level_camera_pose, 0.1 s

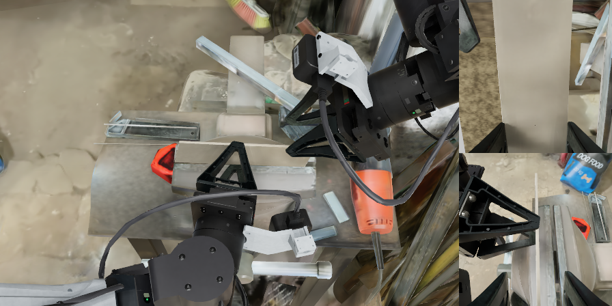R 78 409 292, -78 62 2, 3 0 100, 41. L 9 462 286, 21 1 98, -1 100 0, 44. Camera 716, 0 84 54, 100 0 0
R520602323422562502503500600041 L502616321521501598499600500044

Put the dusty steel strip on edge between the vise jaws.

R520603323422563502503501600040 L502616321521501598498600499039
